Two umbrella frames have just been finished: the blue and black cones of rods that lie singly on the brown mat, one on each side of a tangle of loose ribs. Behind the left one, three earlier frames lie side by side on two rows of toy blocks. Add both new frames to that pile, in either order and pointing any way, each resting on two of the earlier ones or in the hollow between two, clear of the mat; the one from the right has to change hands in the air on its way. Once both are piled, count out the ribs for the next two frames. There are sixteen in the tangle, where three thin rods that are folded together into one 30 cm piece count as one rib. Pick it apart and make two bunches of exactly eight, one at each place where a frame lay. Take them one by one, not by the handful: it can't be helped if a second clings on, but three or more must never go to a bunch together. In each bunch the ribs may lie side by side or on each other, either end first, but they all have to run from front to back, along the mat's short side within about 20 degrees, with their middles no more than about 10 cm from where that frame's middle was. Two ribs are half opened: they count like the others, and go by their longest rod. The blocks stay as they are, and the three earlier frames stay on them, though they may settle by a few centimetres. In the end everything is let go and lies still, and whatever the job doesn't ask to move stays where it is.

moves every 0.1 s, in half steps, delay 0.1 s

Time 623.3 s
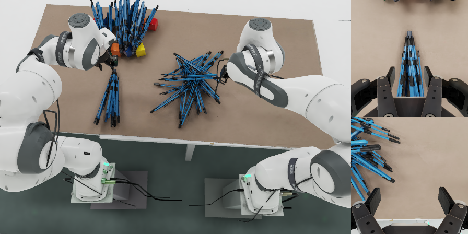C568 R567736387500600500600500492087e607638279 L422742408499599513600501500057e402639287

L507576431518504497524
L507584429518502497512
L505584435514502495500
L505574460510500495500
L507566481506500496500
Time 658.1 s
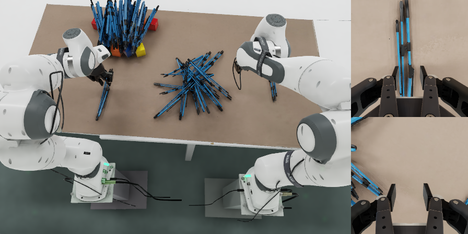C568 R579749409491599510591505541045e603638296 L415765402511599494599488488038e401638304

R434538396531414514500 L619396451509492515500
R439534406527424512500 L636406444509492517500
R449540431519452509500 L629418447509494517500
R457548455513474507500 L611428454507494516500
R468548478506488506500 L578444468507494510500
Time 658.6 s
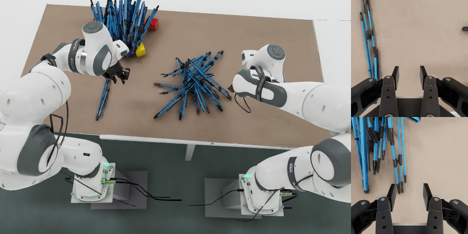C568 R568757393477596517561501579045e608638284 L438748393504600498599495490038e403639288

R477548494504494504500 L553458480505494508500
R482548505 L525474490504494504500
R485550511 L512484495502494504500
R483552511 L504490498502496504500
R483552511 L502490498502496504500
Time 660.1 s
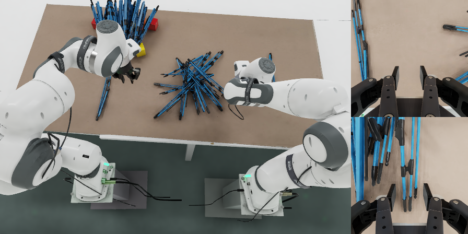C568 R563771392474595518558500582045e605637295 L447741390501600501600499492038e402640283

R496506504 L498504498
L498504498
L498504498
hold
hold
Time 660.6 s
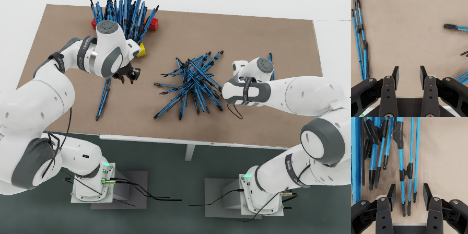C568 R562772393475595518558500582045e604638298 L447741390501600500600499492038e402640283

R502496498
R502498498
R502498498
R502498498
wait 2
R502496498500500500460
R502496498500500500460
R502496498500500500460
R502496498500500500472
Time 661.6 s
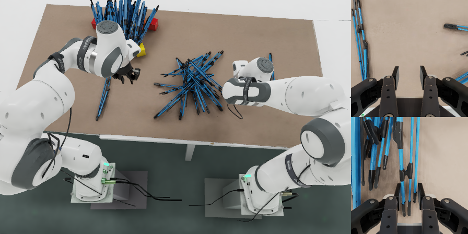C568 R562772393475595518558500582026e604638297 L447741390501600500600499492038e402640283

R502480498500500500476
R502462498500500500476
R506440498500500500476
R510422495
R536432495496512496490
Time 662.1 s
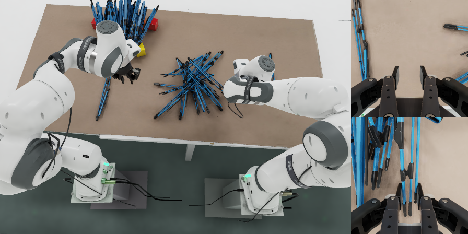C568 R562768394473595518557500582024e605637295 L447741390501600500600499492038e402640283

R558450494494522494490
R604474497487546489490
R638492496481566483490
R660500497476584480490
R664502496474594478490
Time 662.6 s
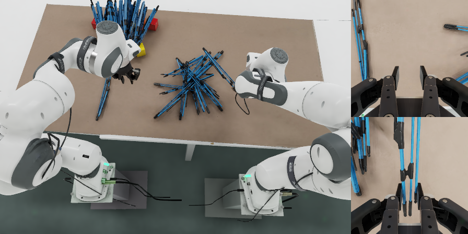C568 R576761395480596517575504566024e608637286 L447741390501600501600499492038e402640283

R664500498474598478490
R665496502472598478490
R647498506477586482490
R631502509479574481490
R597528511483548485490
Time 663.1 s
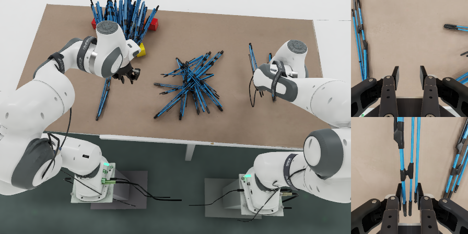C568 R606760394496600509599503512024e605637285 L447741390501600501600499492038e402640283

R571552511487526489490
R543570511491512491490
R529578510493506490490
R521572511495504490490
R517566507495502492490
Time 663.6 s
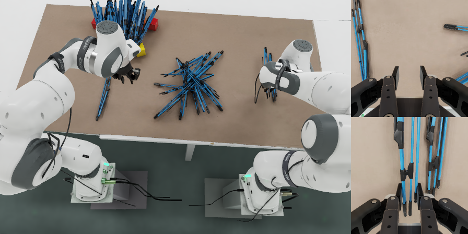C568 R615767394500600504600501497024e605637293 L447741390501600501600499492038e402640283

R514546505497502492490
R514530503497502492490
R514518503499502492490
R514512501499502492490
R514510501499502492490
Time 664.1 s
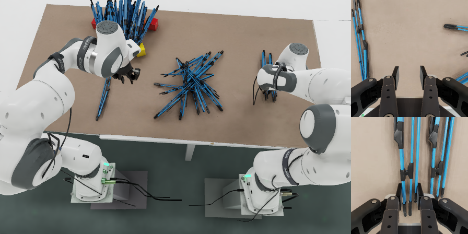C568 R615772395500600503600500497024e605638299 L447741390501600501600499492038e402640283

R514510501499502492490
R510510501
R506510500
R502508500
R500506500
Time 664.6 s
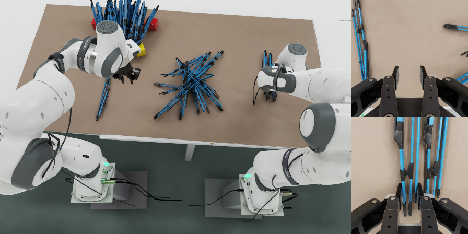C568 R617773395503600503600497496024e606638300 L447741390501600501600499492038e402640283

hold
hold
hold
hold
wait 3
R500498500500500500514 L520500501500496502516
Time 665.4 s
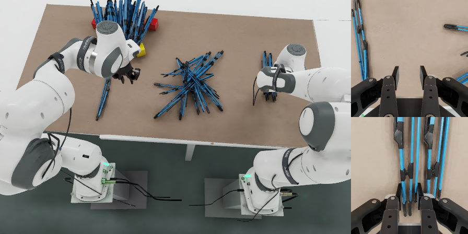C568 R617774395503600503600497496024e605638300 L447741390501600501600499492038e402640283

R500498500500500500511 L540502501502494502516
R500476500500500500511 L584504504504484504515
R500456500500500500506 L625504507506474504500
R492422507 L663508510510460505500
R485390511 L688512515510452505500
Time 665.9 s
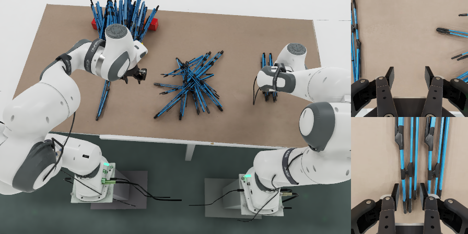C568 R617772396503600503600497496035e605638300 L456741389499600506600501499054e404640284

R454380535498500502500 L700516520512446505500
R428382557498502504500 L704518526512442505500
R397394580496504506500 L705520531512438503500
R378406595495506508500 L705520535510436501500
R380424595493504513500 L707522533508438499500
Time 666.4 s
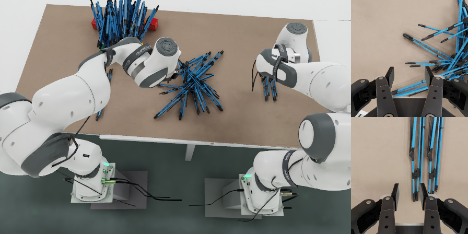C568 R610752405506600504600494495035e604637295 L489741389489597521595504532054e414639298

R388442592491504513500 L707522531506438498500
R413466574491504513500 L700522528502444496500
R430480559491502511500 L692526524498448498500
R450492536491502511500 L660532521496458498500
R463498517493502511500 L632534521496466500500
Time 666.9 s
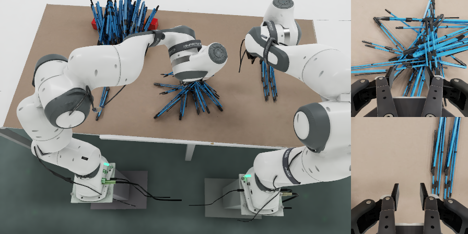C568 R596741419505600503600495493035e602638303 L521741392481594527580498560054e426646329

R470500504493502511500 L584548524494476500500
R472500498495500510500 L548556525494482502500
R474498496495500510500 L522558525494486502500
R474498496495500510500 L508556524496488502500
R478498500495500508500 L503554520496490500500
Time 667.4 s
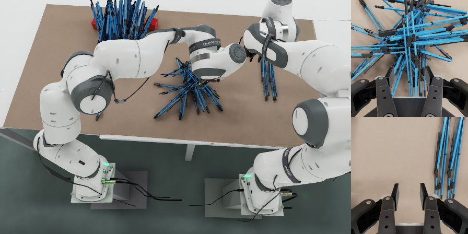C568 R594741420503600502600497492035e602639306 L533748394479595525575499567054e436656341

R488500501496498504500 L505552516498490500500
R496502502 L507554516498492498500
R500504502 L505558514498492498500
L503562512498492498500
L501562512498492498500
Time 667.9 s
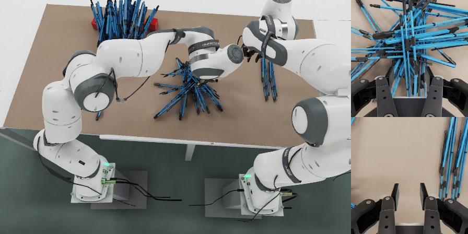C568 R591741420501600500600499492035e602639307 L532753397478595524574500567054e437658343

L503550508498492498500
L506540506498492498500
L506530506500492498500
L508526505500492498500
L508526503500494498500
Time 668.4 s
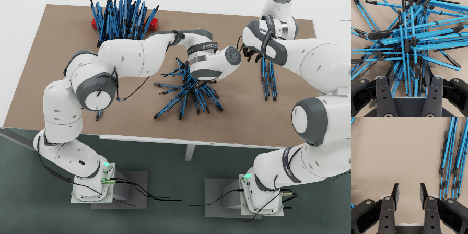C568 R591741420501600500600499493035e602639308 L531757397478595524574500568054e437658344

L506526504498494500500
L506524502
L506518502
L508508503
L508498505
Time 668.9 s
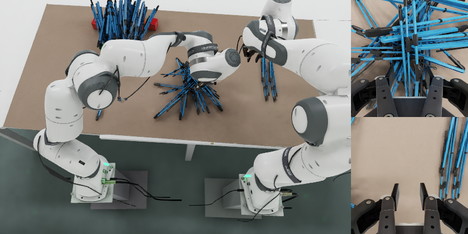C568 R591741420501600500600499493035e602639308 L531760397477595523572501569054e438660345

L508492503
L506492502
L502496498
hold
L496500498
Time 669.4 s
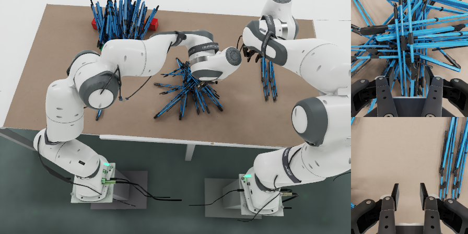C568 R591741420501600500600499493035e602639308 L533760398479595523572500570054e439661346

L494500500
L496500500
hold
hold
hold
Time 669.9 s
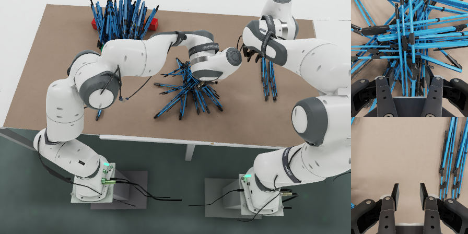C568 R591741420501600500600499493035e602639307 L532760398478595522572501570054e439661346

hold
L500500500500500500460
L500498500500500500460
L498498500500500500460
L498500500500500500464
L498500500500500500475
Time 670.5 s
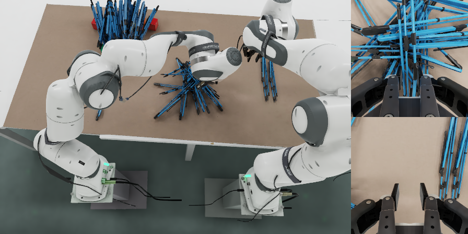C568 R591741421501600500600499493035e602639307 L532760398477595522572501570026e439661346

L498500500500500500475
L498482500500500500475
L498462500
L498428500
L498396496
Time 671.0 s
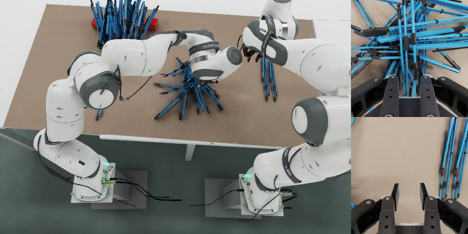C568 R591741420501600500600499493035e602639307 L533758399477595523571500570026e439660345

L477390492
L457394485
L411432482492510501490
L368468483486520505490
L322502483481528509490
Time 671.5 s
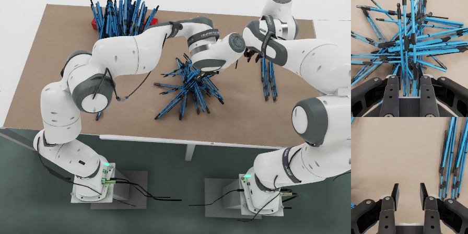C568 R591741420501600500600499493035e602639307 L529742399477595522573502568026e435655340

L296524482479532510490
L282532479477536512490
L276532478477540514490
L278530474477542514490
L280528474477544514490
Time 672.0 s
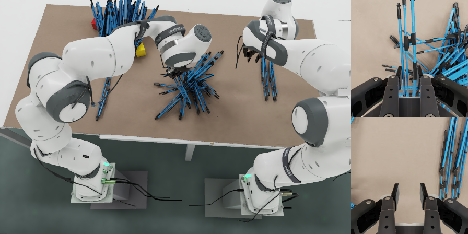C568 R591741420501600500600499493035e602639307 L497746400473596510586519546026e421644328

L282528475477544514490
L286530475477544514490
L290530475477544512490
L294532475477542510490
L294532475479538510490
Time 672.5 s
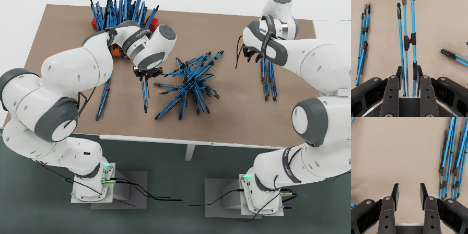C568 R591741420501600500600499493035e602639307 L459751399464593501592536513026e414639313

L296532474480536507490
L312530475484532507490
L326526478488528507490
L368542479496520506490
L402560481502512504490
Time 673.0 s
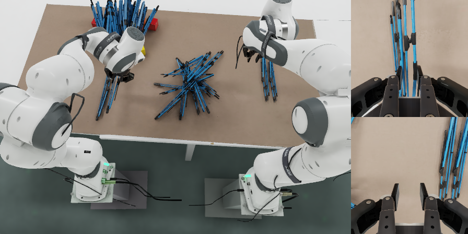C568 R591741420501600500600499493035e602639307 L426756398458591495590541487026e410638306

L441572482506506502490
L463578483
L477572486
L485566491
L487550493
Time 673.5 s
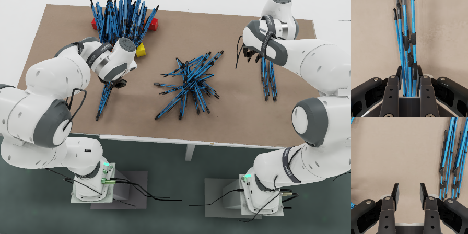C568 R591741420501600500600499493035e602639307 L418767396457590498589542482026e410638306

L490534495
L488522495
L488514495504496500490
L488512495504496500490
L488512495504496500490
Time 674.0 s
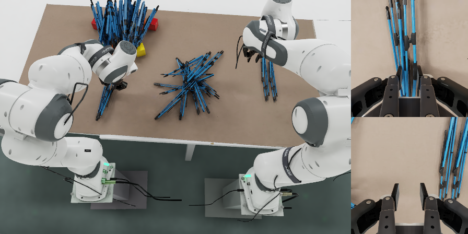C568 R591741420501600500600499493035e602639307 L418770396457590497589542482026e410638310

L490512495
L491510493
L496504494
hold
hold
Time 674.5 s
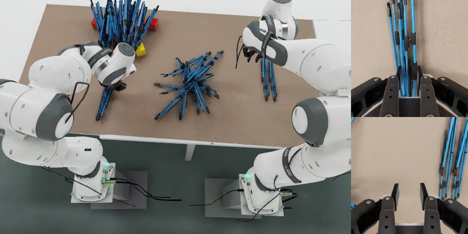C568 R591741420501600500600499493035e602639307 L416772396458591497590541484026e410638310

L500496500
L500496500
L500496500
L500496500
L500496500
L500496500
L500496500
L500496500
R483502493502502500518 L500496500502500500514
R465504484502504500518 L500496500502500500511
R423510463504512500518 L500478500502500500511
R390512444506518498505 L500462498
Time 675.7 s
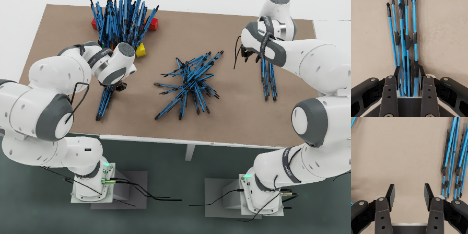C568 R589742420501600500600499491051e602639306 L416772396458591498590542484035e410638309

R358514424508526497500 L504430494
R343516413510530497500 L507404485
R339516409512536495500 L524396474496496474500
R343516409514540495500 L540398467498494448500
R345516413514542495500 L540416465501494434500
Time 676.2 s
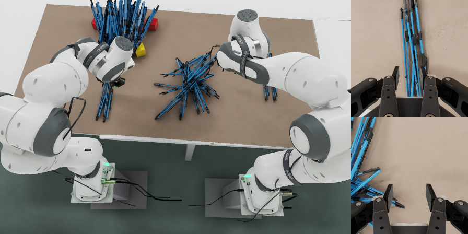C568 R560746407504600505596498472053e598638300 L418760396462592499592538487037e409638299

R348516417514542493500 L533434462503494432500
R348516421514544493500 L531456458502496446500
R346516425514544493500 L533470462501498456500
R340520427514542495500 L532486470498500472500
R333524432510540497500 L527496478497502482500
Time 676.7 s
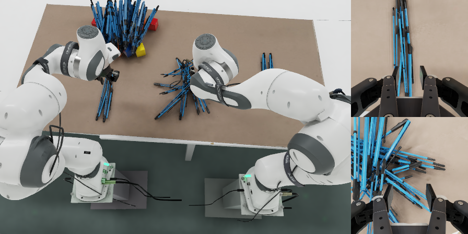C568 R531749389511599513584497445053e593638296 L421748392493600502600507494037e403641281

R329526438508536499500 L523502484495504488500
R330528444504534498500 L521504486495504488500
R352526454498528498500 L519504489495504488500
R369524463496522498500 L517504489495504490500
R409536484494514498500 L513502491495504492500
